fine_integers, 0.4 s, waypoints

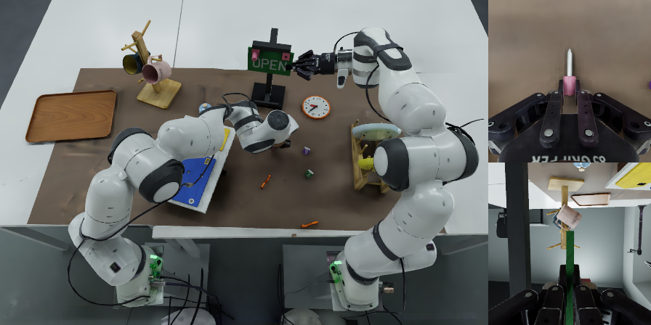R 649 -151 300, 15 96 -25, -99 16 0, 8. L 471 -112 15, 27 -4 -96, -15 -99 0, 19. Camera -168 -4 1145, 44 1 -90, 2 -100 0
64948,-15126,29974,-12622,14799,9743,805,47070,-11233,1455,30834,-2309,4224,1868

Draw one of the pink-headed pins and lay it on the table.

65026,-15130,29976,-12661,14823,9688,2,47158,-11220,1430,30826,-2304,4232,385
